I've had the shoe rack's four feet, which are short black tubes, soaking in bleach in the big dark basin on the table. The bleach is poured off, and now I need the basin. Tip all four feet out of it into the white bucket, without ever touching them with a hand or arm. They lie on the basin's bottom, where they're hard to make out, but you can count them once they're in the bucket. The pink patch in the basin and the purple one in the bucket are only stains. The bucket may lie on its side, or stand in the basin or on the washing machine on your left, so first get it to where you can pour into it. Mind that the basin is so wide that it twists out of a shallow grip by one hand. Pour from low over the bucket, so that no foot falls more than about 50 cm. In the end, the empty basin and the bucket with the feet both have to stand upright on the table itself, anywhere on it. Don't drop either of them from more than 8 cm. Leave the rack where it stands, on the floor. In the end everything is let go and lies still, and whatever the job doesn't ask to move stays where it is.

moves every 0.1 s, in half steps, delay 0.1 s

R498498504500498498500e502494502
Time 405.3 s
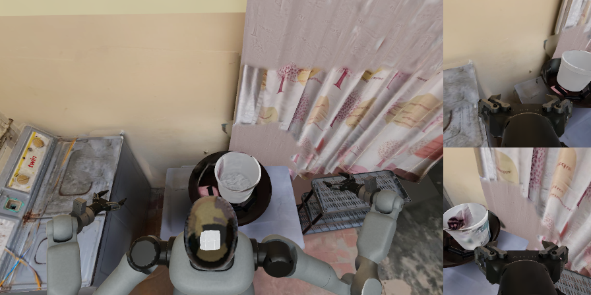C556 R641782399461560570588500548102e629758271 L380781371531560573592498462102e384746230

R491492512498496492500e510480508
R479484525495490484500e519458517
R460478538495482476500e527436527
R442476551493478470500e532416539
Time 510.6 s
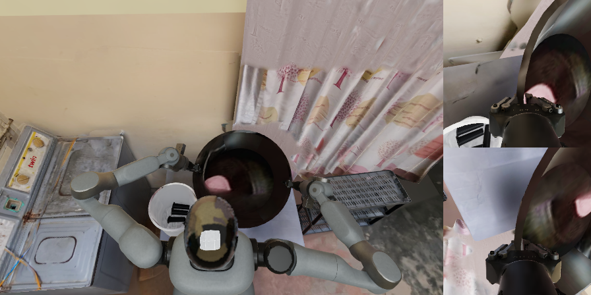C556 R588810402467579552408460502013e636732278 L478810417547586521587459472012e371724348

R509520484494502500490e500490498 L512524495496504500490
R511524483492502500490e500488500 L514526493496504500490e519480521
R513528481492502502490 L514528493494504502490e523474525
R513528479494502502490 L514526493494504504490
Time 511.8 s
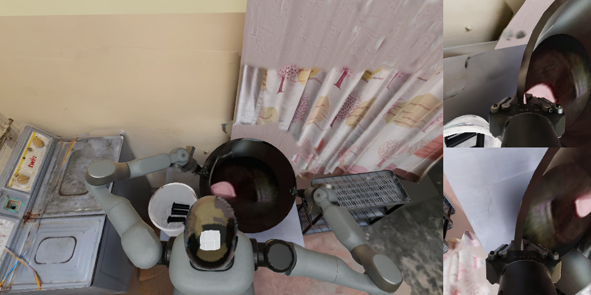C556 R596822395468582547409459510013e636731275 L487822416547588512586458471012e383718360

R511528477492502502490 L512530491494504502490e533478524
R507522484 L508522494
R503524484496502502490 L506524492496504502490
R505526480494502502490 L508530492496504502490
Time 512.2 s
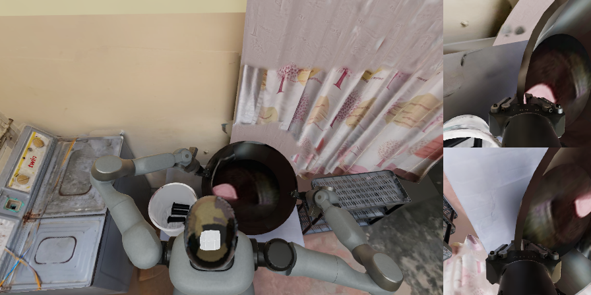C556 R598826392468583546410459512013e636730275 L489826415546588509586458471012e388716364

R509530478492502502490 L510532490494504502490e529490521
R509530478494502502490 L511532487496504502490e533486520
R507530480494502502490 L510530490496504502490
R507530480494502502490 L510530490496504502490
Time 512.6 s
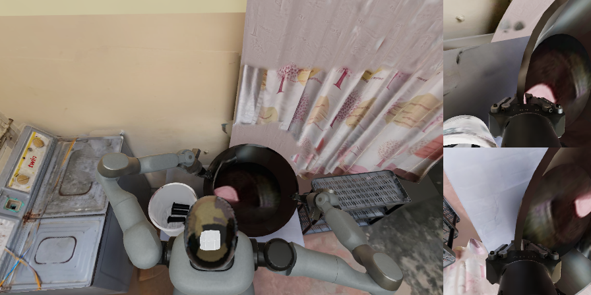C556 R601831390468584544410459514013e636730275 L492831414546589506586458470012e393715367

R503524482494502500490 L506526492
R503524482494502500490 L504526490496504502490e527492515
R503528482494502502490 L506530490494504502490e531490517
R503532480494502502490 L505532488494504502490
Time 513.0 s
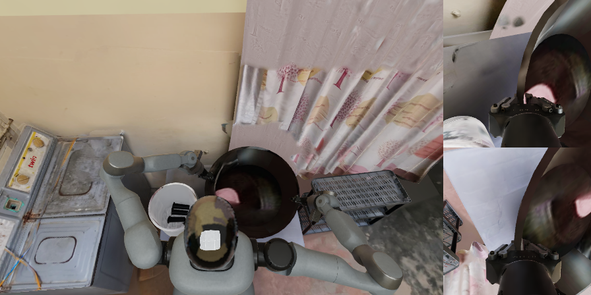C556 R603835387469585542410459517013e636729276 L494835413545589503585457470012e397716370

R503530480494502502490 L505532488
R505532480494502502490 L505534486494502502490
R505532480494502502490 L507532488494504502490e531500517
R503524482 L503526488e529494513
